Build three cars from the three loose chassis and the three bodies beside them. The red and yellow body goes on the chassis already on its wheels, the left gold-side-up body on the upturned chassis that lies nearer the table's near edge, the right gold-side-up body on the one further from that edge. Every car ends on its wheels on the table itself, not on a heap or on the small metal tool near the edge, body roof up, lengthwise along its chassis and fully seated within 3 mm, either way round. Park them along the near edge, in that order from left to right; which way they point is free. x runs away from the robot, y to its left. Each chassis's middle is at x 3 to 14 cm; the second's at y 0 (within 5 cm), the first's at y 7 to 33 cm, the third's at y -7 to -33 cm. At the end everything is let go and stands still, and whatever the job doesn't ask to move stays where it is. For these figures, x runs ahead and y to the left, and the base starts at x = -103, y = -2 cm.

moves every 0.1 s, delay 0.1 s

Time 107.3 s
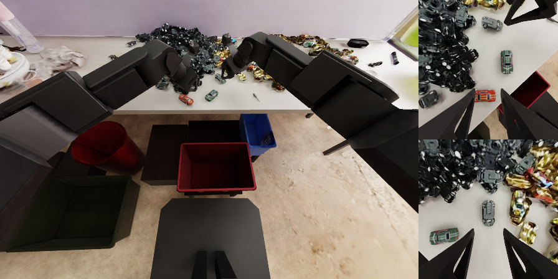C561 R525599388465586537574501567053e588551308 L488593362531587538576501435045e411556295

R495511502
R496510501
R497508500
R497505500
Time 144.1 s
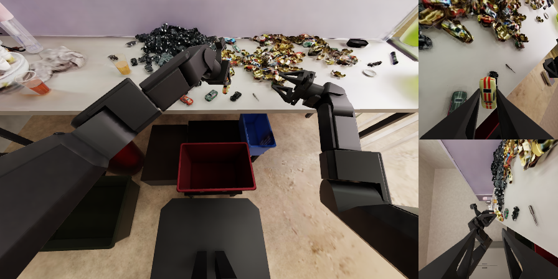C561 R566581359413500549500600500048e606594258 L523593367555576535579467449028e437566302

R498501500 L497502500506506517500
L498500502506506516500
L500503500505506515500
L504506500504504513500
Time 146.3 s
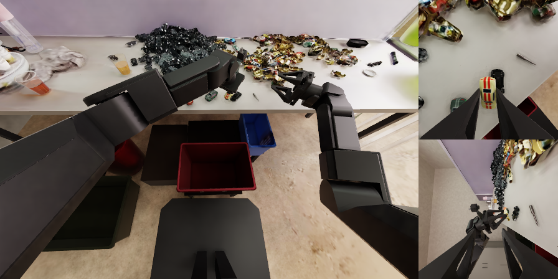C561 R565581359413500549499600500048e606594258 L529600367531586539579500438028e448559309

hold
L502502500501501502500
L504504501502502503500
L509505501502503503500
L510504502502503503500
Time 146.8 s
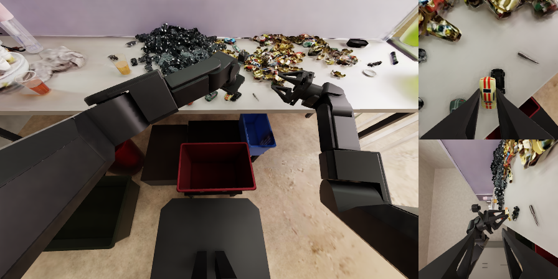C561 R565581359413500549499600500048e606594258 L530602367529587540577503436028e449559309

L507502502
L504500503
L504501504502500501500
L504502504
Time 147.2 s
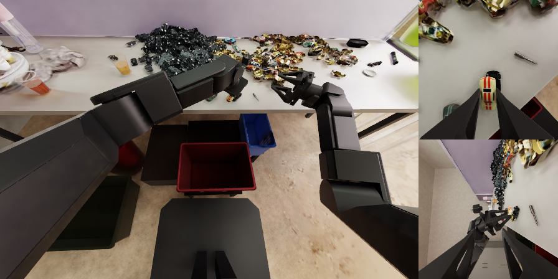C561 R565581359413500549499600500048e606594258 L533604367529586541576505435028e452559309

L505504502
L504504502
L503505501
L501504501
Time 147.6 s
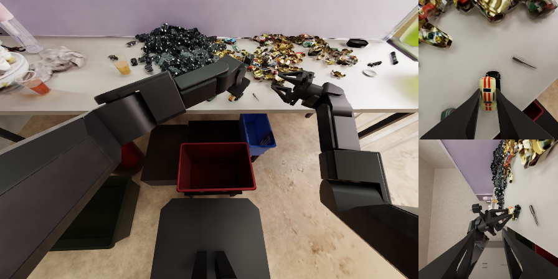C561 R565581359413500549499600500048e606594258 L535604368529586542576506435028e453559309

L499504501
L498504501
L498504501
L498504501
L498504500
L498504500
L498504500
L498501500
L498497500
L496491500
L496484501
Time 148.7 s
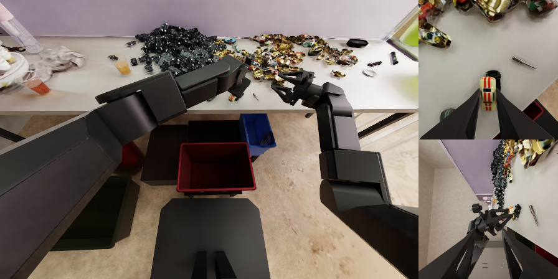C561 R565581359413500549499600500048e606594258 L535604367528587541576506435028e454558309

L490477502
L487468503
L479465506
L474468507
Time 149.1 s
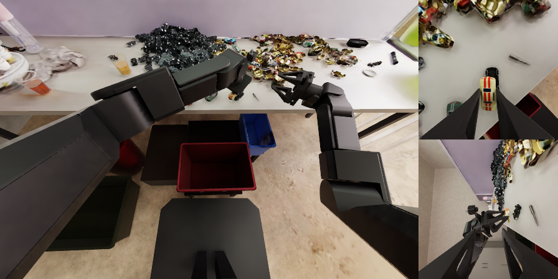C561 R565581359413500549499600500048e606594258 L532598366527588540575507434028e451556310

L480474506
L488480504
L497491502
L499496503
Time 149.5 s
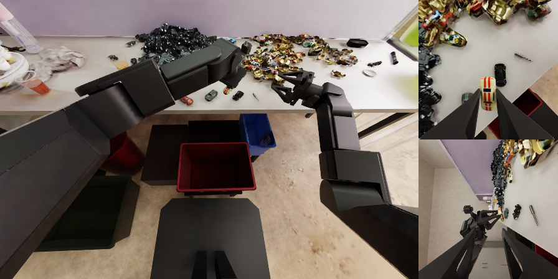C561 R565581359413500549499600500048e606594258 L528594367527587541575508434028e447554310

L500499503
L501501502
L500503502
L502504501
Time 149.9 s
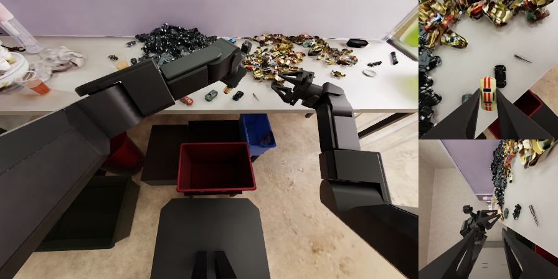C561 R565581359413500549499600500048e606594258 L528594368527587542575508435028e447554310

L505505500
L507504500
L505502499
L502500500
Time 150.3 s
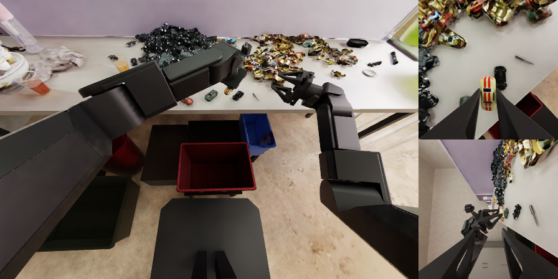C561 R565581359413500549499600500048e606594258 L530596368528587541576507435028e448555310

hold
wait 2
R508501500 L499491501
R515501500 L496483503500499499500
R514501501 L497484503
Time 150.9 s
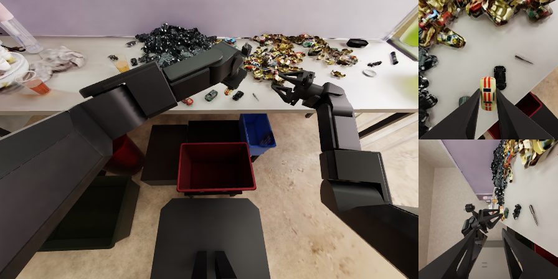C561 R567582358412500548500600500048e607593258 L529596367526588540576507435028e448555310

R507500502 L499483505
R502499502 L500483504
R501499502 L503490504
R501498502 L506495503501499498500
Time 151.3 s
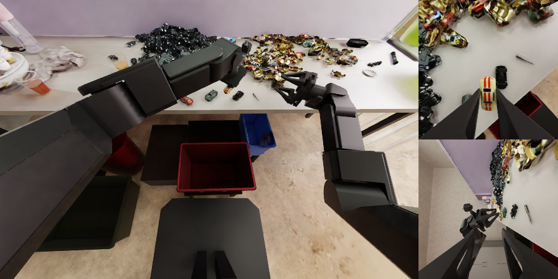C561 R568582358412501548501600499048e608593257 L529594368526587541576508436028e448554311

R501498501 L507498501
L507500500
L505502501
L504505501
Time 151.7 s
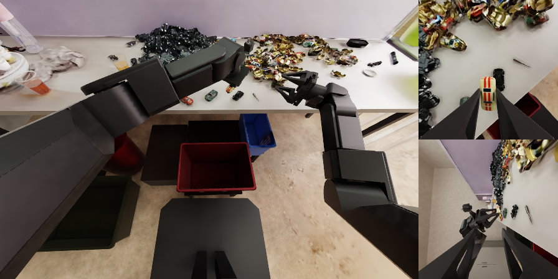C561 R569582359412500548500600500048e608593258 L531594369527587542577507436028e450554311

L505506500
L506507499
L504504499
L502501500
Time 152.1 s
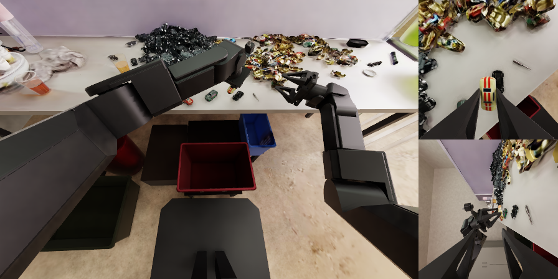C561 R569582359413500548500600500048e608593258 L533595369528587542577506436028e451554311

hold
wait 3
L503503500
L505506500
L507510499
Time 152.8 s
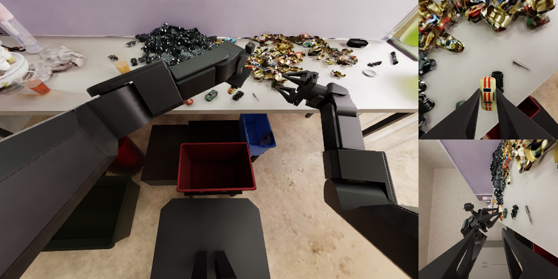C561 R569582359413500548500600500048e608593258 L534596369528586542577506437028e452555311

L507513499
L504510499
L503509499
L503508500
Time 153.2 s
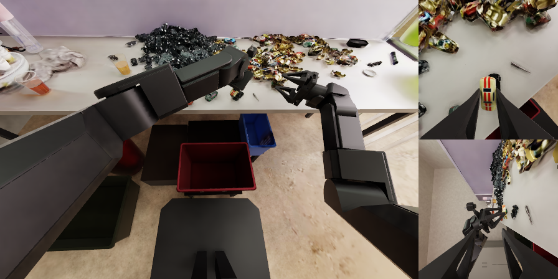C561 R569582359413500548500600500048e608593258 L536599369528586542577506437028e455556311

L504509499
L505510498
L504510498
L503510498
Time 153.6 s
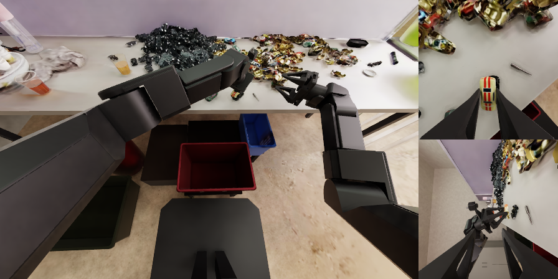C561 R569582359413500548500600500048e608593258 L537601370528586542577506437028e456557310

L502507498
L501504499
L500502499
L500502499
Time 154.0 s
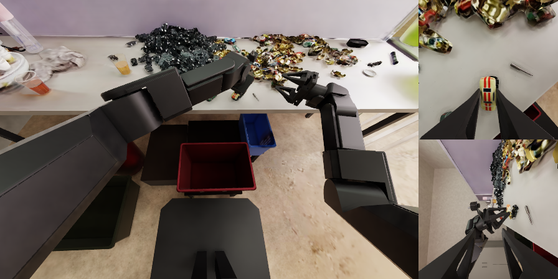C561 R569582359413500548500600500048e608593258 L538603369528586542577506437028e457557310

L501502499
L501502499
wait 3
L500502500
L501503500
L502505499
L503505499
L503506499
L502505500
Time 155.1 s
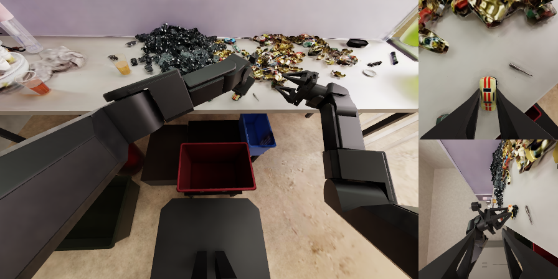C561 R569582359413500548500600500048e608593258 L539604369528586542577506436028e459558310

L502506500
L502507499
L500507499
L499507498
